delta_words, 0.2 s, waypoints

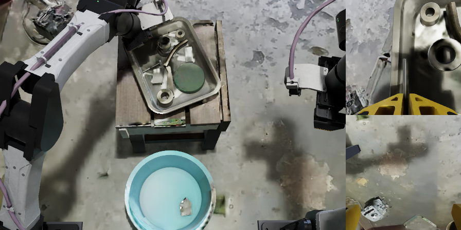R 323 708 271, 1 100 -1, 20 1 98, 91. L -77 793 494, 27 88 39, 43 25 -87, 4. Camera 1201, 0 95 32, 100 0 0

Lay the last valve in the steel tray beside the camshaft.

R down 1 away 1 tipaway 0 close 1 L right 2 down 4 near 1 tipnear 1 tipright 1 close 4
